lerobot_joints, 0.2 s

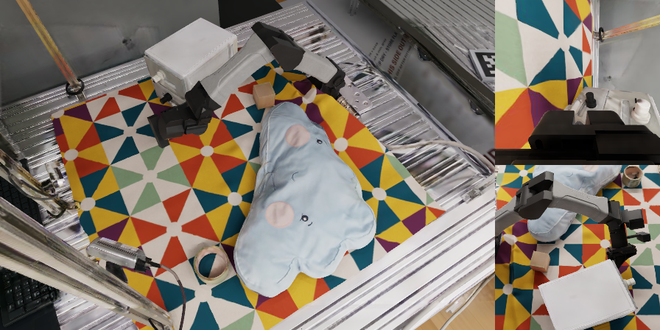R joints 0 139 110 -41 56 -15, 477 -147 68, 19 -83 -52, -3 -54 84, 0. Camera 628 540 869, -25 -44 -87, -87 49 1
{"j1.pos": 0.0, "j2.pos": 139.2, "j3.pos": 109.9, "j4.pos": -40.7, "j5.pos": 56.5, "j6.pos": -15.0, "grip.pos": 0}

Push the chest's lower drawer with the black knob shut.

{"j1.pos": 0.4, "j2.pos": 140.0, "j3.pos": 111.1, "j4.pos": -41.9, "j5.pos": 57.2, "j6.pos": -14.6, "grip.pos": 0}
